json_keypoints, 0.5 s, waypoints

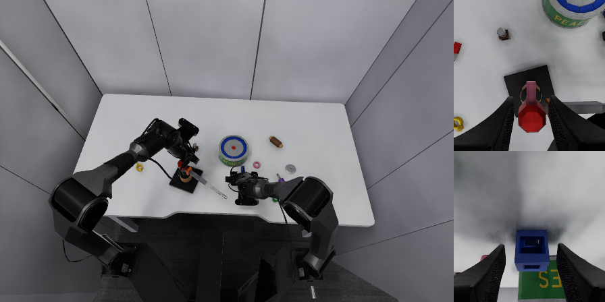R 315 -100 23, 56 -1 -83, -1 100 -1, 50. L 325 116 169, 22 -10 -97, -55 -83 -4, 33. Camera -89 -22 936, 50 -1 -87, 2 -100 2
{"right": {"points": [247.5, -99.4, 122.3, 314.9, -135.2, 23.2, 314.3, -65.0, 22.4]}, "left": {"points": [298.2, 128.9, 285.8, 310.2, 94.4, 168.4, 339.6, 138.5, 170.4]}}

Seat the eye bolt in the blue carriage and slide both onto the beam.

{"right": {"points": [247.4, -99.5, 122.1, 315.0, -110.0, 23.1, 314.9, -90.0, 22.9]}, "left": {"points": [298.1, 129.0, 285.8, 310.1, 94.2, 168.5, 339.8, 138.7, 170.5]}}
